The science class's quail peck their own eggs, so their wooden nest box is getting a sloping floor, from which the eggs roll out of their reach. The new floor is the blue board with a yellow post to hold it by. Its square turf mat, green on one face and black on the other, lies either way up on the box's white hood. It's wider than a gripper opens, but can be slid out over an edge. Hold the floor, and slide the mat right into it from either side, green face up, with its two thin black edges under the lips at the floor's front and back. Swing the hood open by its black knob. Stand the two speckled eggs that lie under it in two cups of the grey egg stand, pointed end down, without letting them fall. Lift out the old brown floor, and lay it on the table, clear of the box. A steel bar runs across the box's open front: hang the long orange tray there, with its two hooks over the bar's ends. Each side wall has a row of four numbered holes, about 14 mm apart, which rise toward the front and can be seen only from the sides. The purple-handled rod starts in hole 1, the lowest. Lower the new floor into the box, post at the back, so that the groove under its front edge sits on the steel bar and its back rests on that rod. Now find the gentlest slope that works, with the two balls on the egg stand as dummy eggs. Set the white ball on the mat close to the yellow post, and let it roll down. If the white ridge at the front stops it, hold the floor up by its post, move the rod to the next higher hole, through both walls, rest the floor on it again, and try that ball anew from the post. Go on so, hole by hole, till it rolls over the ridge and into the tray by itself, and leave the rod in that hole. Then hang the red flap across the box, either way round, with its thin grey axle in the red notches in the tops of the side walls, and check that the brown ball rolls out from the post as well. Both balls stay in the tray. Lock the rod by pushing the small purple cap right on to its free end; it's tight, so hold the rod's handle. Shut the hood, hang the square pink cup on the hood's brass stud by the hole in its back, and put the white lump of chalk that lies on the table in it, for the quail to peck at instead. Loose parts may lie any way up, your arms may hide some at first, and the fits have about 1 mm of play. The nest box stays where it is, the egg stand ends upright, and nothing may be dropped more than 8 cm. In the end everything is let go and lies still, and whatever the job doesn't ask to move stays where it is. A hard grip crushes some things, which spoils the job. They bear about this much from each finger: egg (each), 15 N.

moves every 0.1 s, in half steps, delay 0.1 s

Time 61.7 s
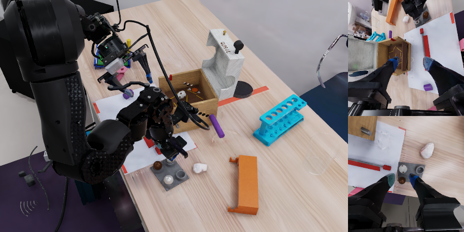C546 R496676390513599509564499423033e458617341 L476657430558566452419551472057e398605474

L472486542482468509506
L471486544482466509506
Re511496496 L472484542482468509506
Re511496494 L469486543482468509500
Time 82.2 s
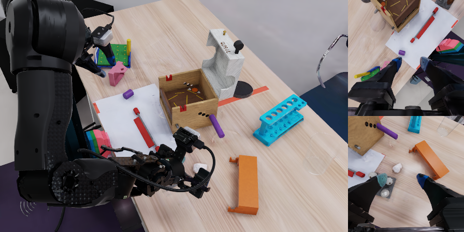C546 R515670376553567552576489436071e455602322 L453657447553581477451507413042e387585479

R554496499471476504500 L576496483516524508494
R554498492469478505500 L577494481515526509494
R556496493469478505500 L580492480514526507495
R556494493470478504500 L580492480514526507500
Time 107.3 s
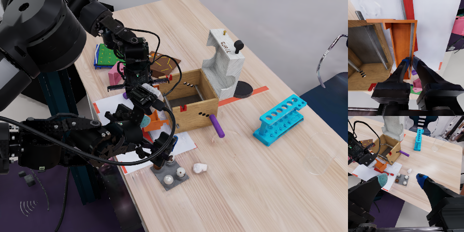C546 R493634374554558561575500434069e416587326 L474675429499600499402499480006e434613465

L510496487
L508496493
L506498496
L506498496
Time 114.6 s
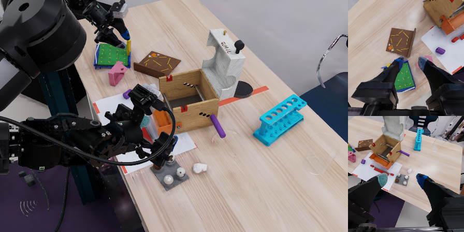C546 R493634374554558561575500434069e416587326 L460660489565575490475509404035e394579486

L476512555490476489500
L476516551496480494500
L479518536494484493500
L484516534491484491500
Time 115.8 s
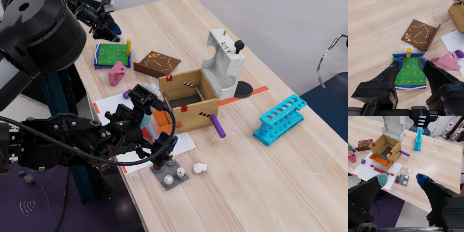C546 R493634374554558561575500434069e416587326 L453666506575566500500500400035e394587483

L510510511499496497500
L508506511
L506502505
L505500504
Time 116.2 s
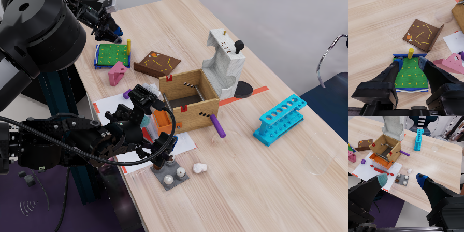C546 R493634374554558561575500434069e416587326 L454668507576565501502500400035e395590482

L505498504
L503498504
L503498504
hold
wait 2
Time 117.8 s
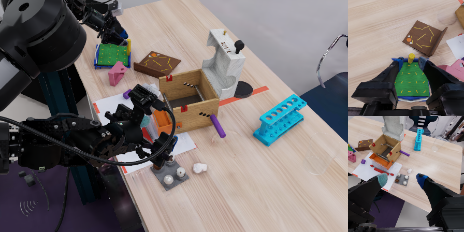C546 R493634374554558561575500434069e416587326 L459671507576565503504500400035e397595481

L505504498500498500464
L502502501500500500464
L501502498500500500479
L500500500500500500487
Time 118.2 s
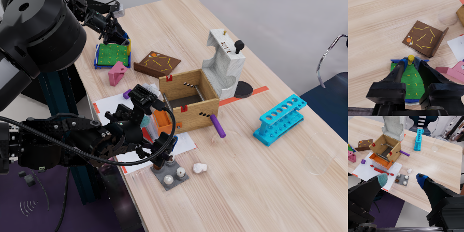C546 R493634374554558561575500434069e416587326 L460672507576565503504500400014e398596481

L501500498500500500487
L500500500500500500487
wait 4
L501468503499502502490
L505436504499506502490
L511408518503518504490
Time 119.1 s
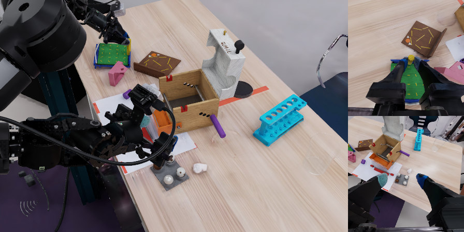C546 R493634374554558561575500434069e416587326 L460669506575566501503498400014e397593482

L513400528503528508490
L535412505502518505490
L557426482503506499490
L559456448497500496490
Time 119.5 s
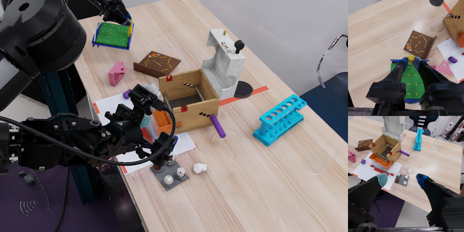C546 R493634374554558561575500434069e416587326 L464654508571570494493499400014e395583485

L554474441497496496490
L548482439495494496490
L551482438494494495490
L552482436495494496490
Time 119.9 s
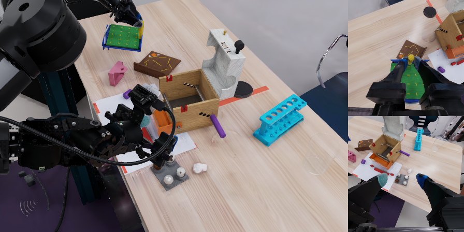C546 R493634374554558561575500434069e416587326 L474649498572569496497497400014e396582486

L554480437496494494490
L555480435494494493490
L555482433493492492490
L555480433494492493490
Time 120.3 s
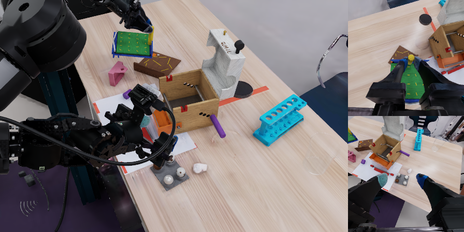C546 R493634374554558561575500434069e416587326 L482647487573568500505495400014e398587485

L555480433494494493490
L556480431493494492490
L556480431494494495490e535558477
L557478430494494495490e541560473
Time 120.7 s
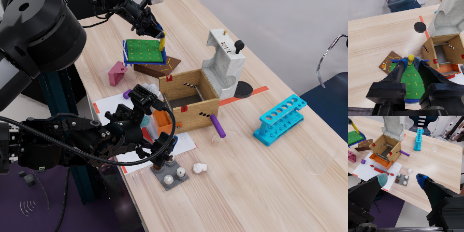C546 R493634374554558561575500434069e416587326 L491645476574568504512493401014e403595483

L559478430491494491490
L557480430493494492490
L554480431494494493490
L557478430493494492490
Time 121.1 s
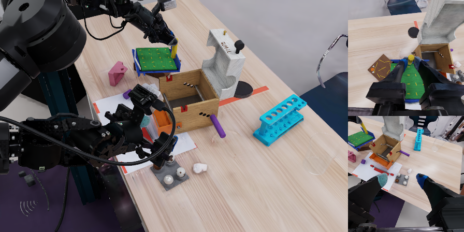C546 R493634374554558561575500434069e416587326 L501643465574567508519490402014e412605477

L555478433494494493490
L554480437495494496490e556542447
L549482443495496496490e549542441
L541486446492494494490
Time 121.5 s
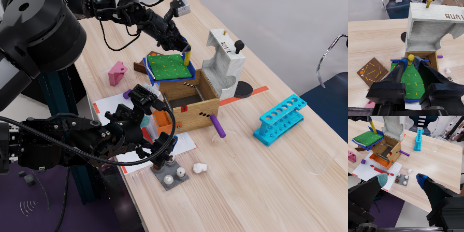C546 R493634374554558561575500434069e416587326 L510640454576565511524489404014e422612470

L530496454492496498490
L523496469496498498490
L521496479e514520460
L517500483499498497490e506522454
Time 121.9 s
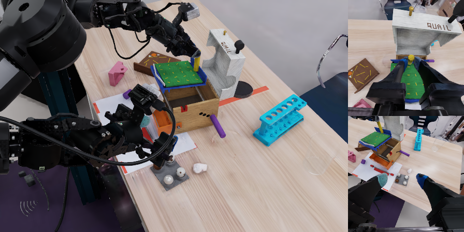C546 R493634374554558561575500434069e416587326 L516639447576564512527485405014e428616463

L510510478494496499490
L505516476
L508508484
L510506487e502516459
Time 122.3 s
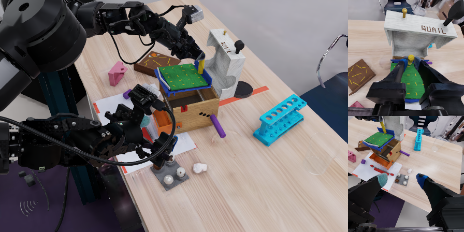C546 R493634374554558561575500434069e416587326 L518640445576563512529484406014e430618457

L510506487500498500490e500518452
L503510484495498502490
L498508486
hold
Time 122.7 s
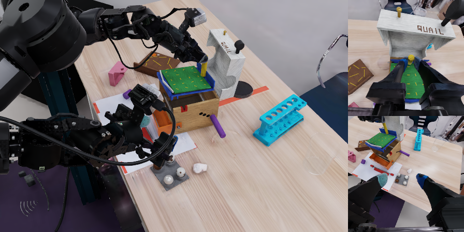C546 R493634374554558561575500434069e416587326 L519640443576563513530484406014e430620451

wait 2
L497510496498502499490
L495518496497504496490
L495532497
L493540501e482512472
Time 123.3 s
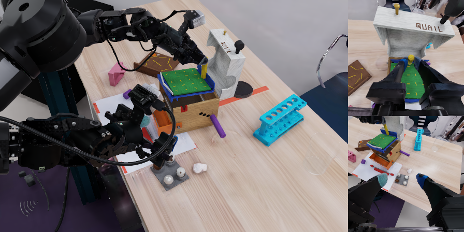C546 R493634374554558561575500434069e416587326 L519642442578562511527482406014e429621450

L495530502e489510473
L494514499
L496504503499500502490
L497502512
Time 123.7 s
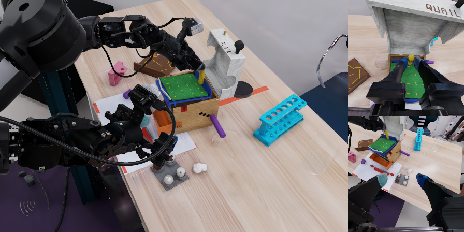C546 R493634374554558561575500434069e416587326 L518647443577563511528482406014e426622447

L497500512
L500504504510500502490
L502506496518500504490e510502483
L504506495518500504490e512502479
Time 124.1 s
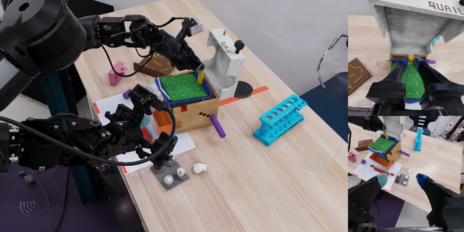C546 R493634374554558561575500434069e416587326 L518648443576564513528486405014e426622447

L503508493514498504490
L503510493511498505490
L503512493511500505490
L504506495508500502490
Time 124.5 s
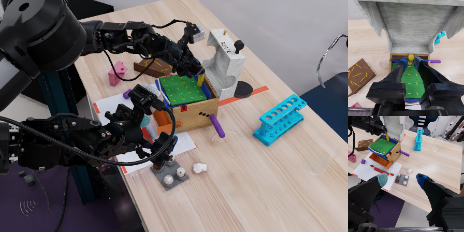C546 R493634374554558561575500434069e416587326 L518650442574565520528497404014e428622445

L504502497
L504498500
L504496500
L504494500
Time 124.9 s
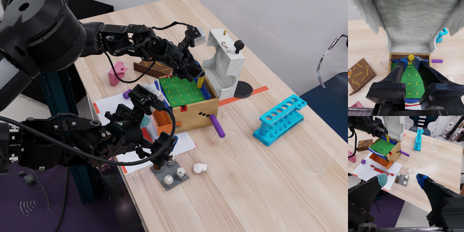C546 R493634374554558561575500434069e416587326 L518651442573565521529499404014e429622444

L504494500
L503496499
hold
hold
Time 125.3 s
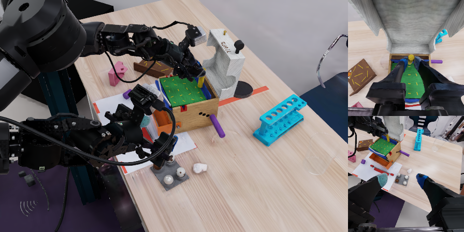C546 R493634374554558561575500434069e416587326 L518651442573565521529499404014e429622444

hold
L501510498506500487490
L501520498510500474490
L490540493508500482490
L487548494504502491490
L491532496
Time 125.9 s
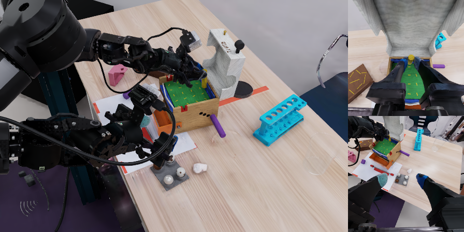C546 R493634374554558561575500434069e416587326 L520653442583550525529501404014e426623442

L494526499
L498522499
L498522499498498504490
L498516499
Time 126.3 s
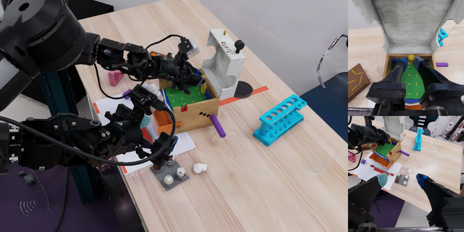C546 R493634374554558561575500434069e416587326 L519657441583550525528502404014e425624440

L502512501497500505490
L505512503496500509490
L506512505497500512490
L507512503497500512490
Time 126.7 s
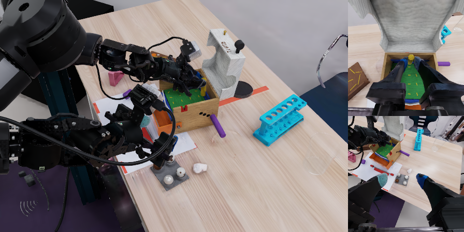C546 R493634374554558561575500434069e416587326 L520659441581553525528502404014e426623440

L504508502497500507490
L502504501
L497504501
L497504501
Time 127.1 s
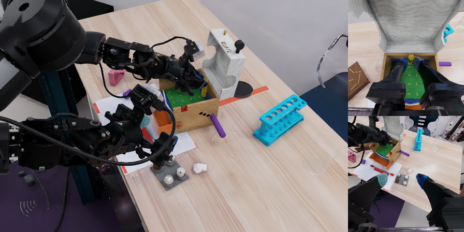C546 R493634374554558561575500434069e416587326 L521660442579556524528501404014e428623440

L498504499
L497504501
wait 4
L498502499500500500517
L498502499500500500517
L500502500500500500513
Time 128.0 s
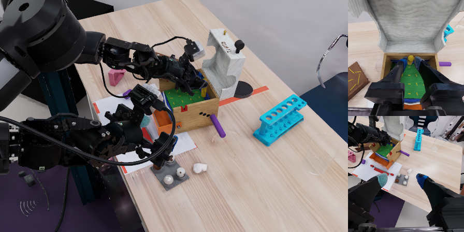C546 R493634374554558561575500434069e416587326 L521660442579557524528501404022e428623440

hold
hold
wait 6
R498530499495510506493 L487490494
R496560498490518511493 L476480491
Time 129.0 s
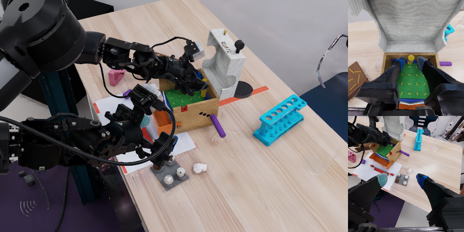C546 R493635374554559560574500433067e416588326 L520660442579557524528501404029e428623441

R496560500493518510500 L474480490
R497558501493518510493 L470484488
R498568499491520514493 L467482489
R497558501492518512500 L472482489
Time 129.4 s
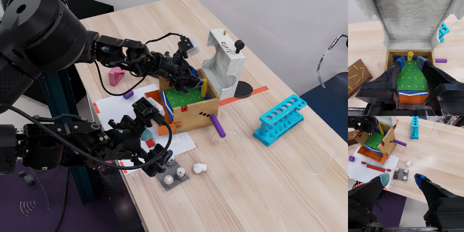C546 R492647373556567549565501424058e415593330 L516656440579556524529501404029e424624441

R497558501493518510492 L483492494
R497566501492520512492 L493498497e488502483
R497560501492518512500 L496500498e491502481
R499556502493516510492 L496502494
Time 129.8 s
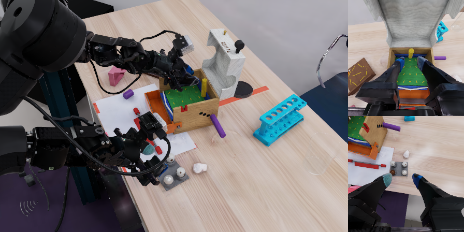C546 R491660372555575537554501416048e416600336 L513654440579556525528502404029e421624441

R500554500493516510493 L499500493
R497552501493514510500 L500498496
R499538502495512506500
R503530504497508505500
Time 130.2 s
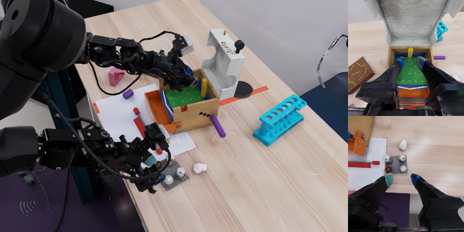C546 R490670372554580527546499411042e417605340 L513655440579557524529501404029e421624440

R505526504498506504500e517514497
R506522505e519512493
R505518504499502502500
R505514503
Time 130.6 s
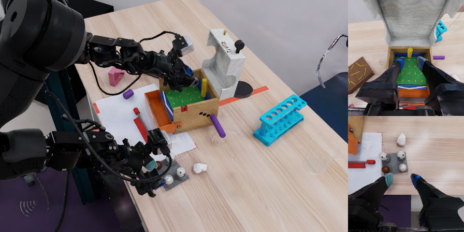C546 R491675372553582523542499409042e419607341 L513655439579557524529501404029e420624440

R506514505499504502500
R505514504
R505512504500504500500
R504508502
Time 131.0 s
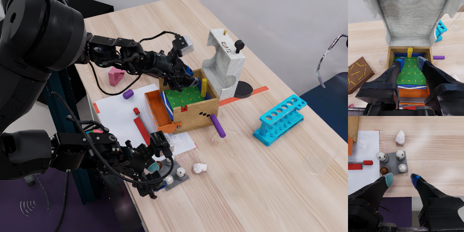C546 R491677372552583522540499409042e421609342 L513655439579557524529501404029e420624439

R502504505e508502493
R503500504e509500491
hold
hold
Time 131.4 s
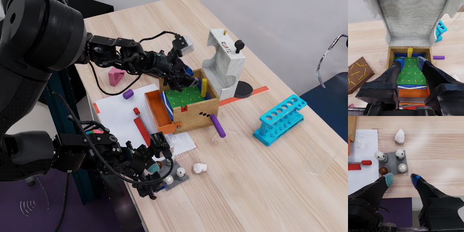C546 R491678373552583521540498408042e422609341 L513655439579557524529501404029e420624439

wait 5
R506504505500500500494
R512508508500500500494
R512510508
R509510504
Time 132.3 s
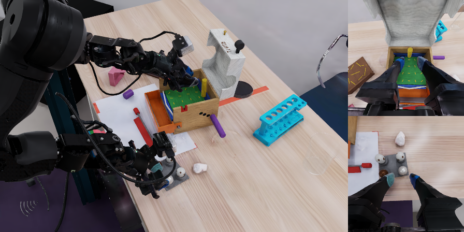C546 R493679374553582521539499408036e423610342 L513655439579557524529501404029e420624439

R505506504
R505508504
R505512503
R504510502e513506495
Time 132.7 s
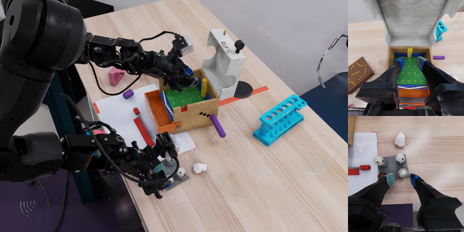C546 R495681374552582521539499408036e424612343 L513655439579557524529501404029e420624439

R501504503499498502478e510502493
R500502500499498502478
R500500500500500500488
R500500500500500500491
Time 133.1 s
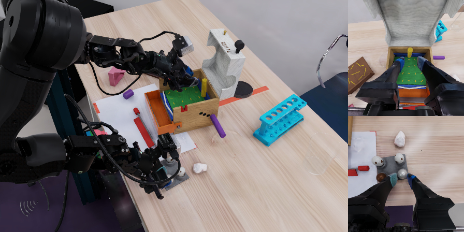C546 R495682375552583521539499408023e426612342 L513655439579557524529501404029e420624440

R500500500500500500491
R500500500500500500491
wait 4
R500482504 L474490512500504500507
R501464507 L447482524500508500507
R500454509 L430482536502508501500
R498470504 L448494526501506503500
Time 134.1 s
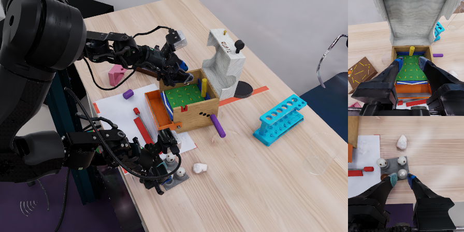C546 R495678376551583522540499408023e425612342 L508651441580556521525500403035e415624443

R501472522498498499490 L449492525501506503507e444490511
R500468542 L440486529500508500507e434484513
R504460563500496500490 L428484535499508502500
R506470545 L447494524503506504500
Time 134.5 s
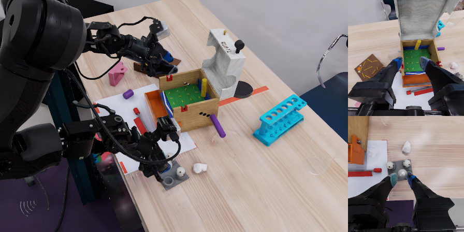C546 R494672381550584520541498409023e424612343 L497648446581556516520499402042e403622447

R507470543 L449490525504506502507
R503468550498498499490e520516509 L442484526500510500507
R506460567e529520514 L430482536504510502500
R508470544 L449492525503506504500
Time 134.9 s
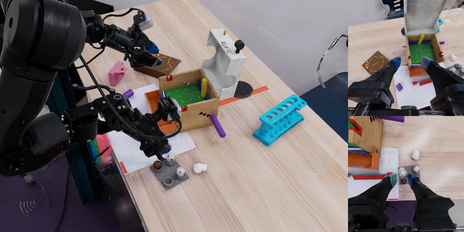C546 R495667391549585520542497409023e427615346 L487644451582555512515499401048e392616452

R506472540499496497490 L449492520503508504507
R501468549 L441484523502510501507
R504458566501498498490 L429482533504510502500
R506470545e536516512 L447494519502508505500
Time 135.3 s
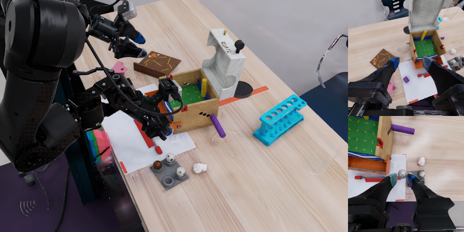C546 R495661400549585520544495410023e431618351 L477641456584554508510499400055e382606458

R507470543501498498490e541516511 L445496518501508507507
R504468548 L440486520499510502507
R504460563501496498490 L427486528503512504500
R502472543 L443500513501508507500
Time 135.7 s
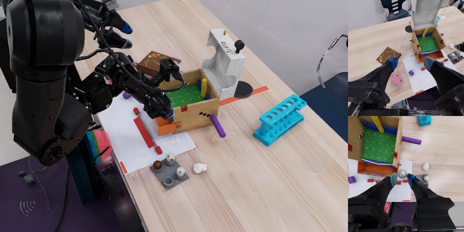C546 R496655410549585520545494411023e437621356 L468636462585553504504500400062e373593461

R508484539e532508526 L440500514500508509508e469446477
R513492543497498501490e539508534 L436488519498510504508e463448456
R517488554 L428484532498506504500
R512492536 L442498524497500505500
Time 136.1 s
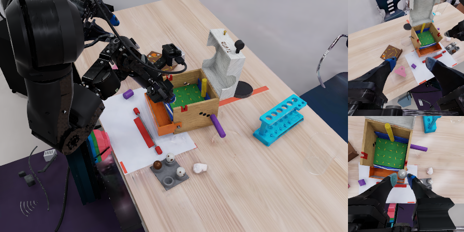C546 R498652419549585520546494412023e443623364 L457633465584554497496501400069e367582457

R519514535 L469508514499498506500e486500463
R532534539498500499490 L488506503e493524464
R534538545e547498531 L502498510
R538540542497500501490e553496529 L505496509
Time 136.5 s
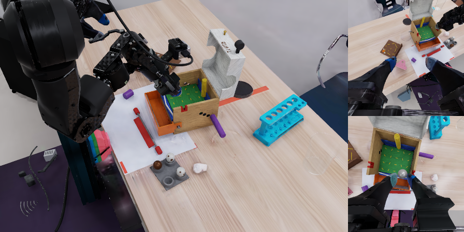C546 R502655427549585521547494412023e448623371 L451634466582557495495499400069e364580451

R538538542 L502498505e499526473
R533534538 L500500504e499532464
R520526527499498502490 L505496509
R519522516e530494512 L502500505
